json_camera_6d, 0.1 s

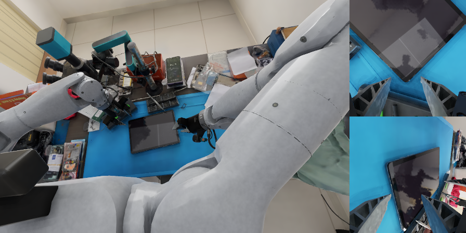R 16 57 699, -65 27 71, -76 -26 -59, 46. L -230 14 772, 34 45 82, -54 81 -22, 46. Camera 709, -17 -37 -91
{"right": {"position": [0.016, 0.057, 0.699], "rotation": [-0.028, 0.928, -0.372, -0.761, -0.261, -0.595], "gripper": 0.046}, "left": {"position": [-0.230, 0.014, 0.772], "rotation": [0.770, 0.366, -0.523, -0.538, 0.812, -0.224], "gripper": 0.046}}

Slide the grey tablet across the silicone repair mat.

{"right": {"position": [0.015, 0.057, 0.701], "rotation": [-0.026, 0.929, -0.369, -0.761, -0.258, -0.595], "gripper": 0.047}, "left": {"position": [-0.230, 0.015, 0.774], "rotation": [0.770, 0.368, -0.522, -0.539, 0.812, -0.224], "gripper": 0.045}}
